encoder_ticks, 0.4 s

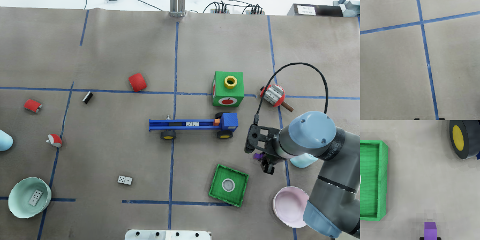R joints 30 -81 109 -78 110 -6, 352 -303 43, 0 0 -100, 96 -28 0, 16. L joints -88 -81 -102 -88 -135 6, 417 822 226, -4 3 -100, -15 -99 -2, 26. Camera 195 -22 807, 35 0 -94, 2 -100 1
2384,1128,3289,1165,3297,1981,16,1044,1131,891,1045,513,2121,26

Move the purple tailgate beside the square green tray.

2381,1130,3278,1174,3295,1984,0,1044,1131,891,1045,513,2121,26
